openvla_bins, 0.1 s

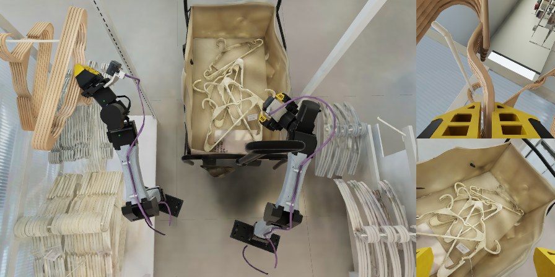R 231 -117 1059, -44 -55 71, 61 -76 -21, 79. L -377 -209 841, -60 -77 -21, -1 -26 97, 4. Camera 1658, 1 -27 -96

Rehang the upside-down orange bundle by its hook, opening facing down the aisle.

109 129 121 133 120 117 219 138 125 131 128 123 140 0
